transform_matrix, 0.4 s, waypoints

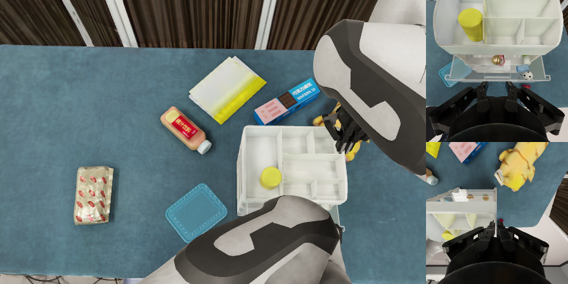R 444 -267 241, -35 -2 -94, 7 -100 0, 5. L 258 -174 156, 45 4 -89, 7 -100 0, 44. Camera 184 -22 852, 37 4 -93, 9 -100 -1
right matrix: 0.934 0.070 -0.351 0.444 0.067 -0.998 -0.022 -0.267 -0.351 -0.002 -0.936 0.241; gripper: 0.005
left matrix: 0.888 0.074 0.455 0.258 0.064 -0.997 0.036 -0.174 0.456 -0.003 -0.890 0.156; gripper: 0.044

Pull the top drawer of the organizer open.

right matrix: 0.934 0.071 -0.351 0.444 0.067 -0.997 -0.023 -0.267 -0.352 -0.002 -0.936 0.241; gripper: 0.000
left matrix: 0.898 0.074 0.434 0.252 0.066 -0.997 0.035 -0.170 0.436 -0.003 -0.900 0.159
